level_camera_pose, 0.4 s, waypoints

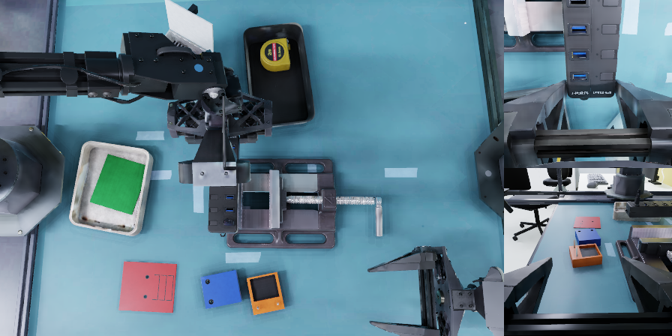R 173 697 -46, -100 3 1, 1 -1 100, 70. L -66 697 205, -1 100 -8, -100 -1 0, 46. Camera 806, -3 98 22, 100 3 0
R543674238400503501501499600070 L483674301499600492400499500046

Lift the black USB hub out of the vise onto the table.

R544674238400503501501499600070 L473677307499600492400499501029
